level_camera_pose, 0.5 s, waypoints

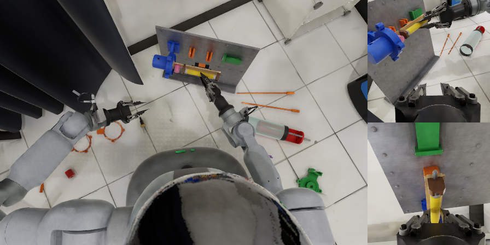R 75 947 375, -53 7 85, -4 99 -10, 20. L -162 982 253, 75 54 38, 34 17 -92, 29. Camera 1268, 0 98 18, 100 0 0
R519737344447507585496599490020 L459746313575554538534517408029

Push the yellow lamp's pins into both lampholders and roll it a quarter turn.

R518739344447474581506594534000 L459746313575555538534517408029
